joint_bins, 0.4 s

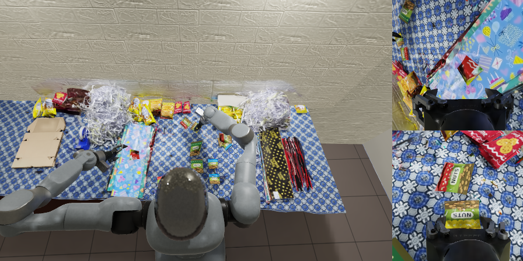R joints 13 78 -93 42 78 -32 -27, 672 -77 9, 23 27 -94, 81 -58 3, 72. L joints 57 16 18 -110 25 -19 9, 420 402 161, 49 -33 -81, -50 65 -57, 101. Camera -90 -27 1339, 48 -3 -88, -4 -100 1

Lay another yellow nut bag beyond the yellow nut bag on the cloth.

128 128 129 128 128 129 128 164 128 128 128 128 128 128 128 254
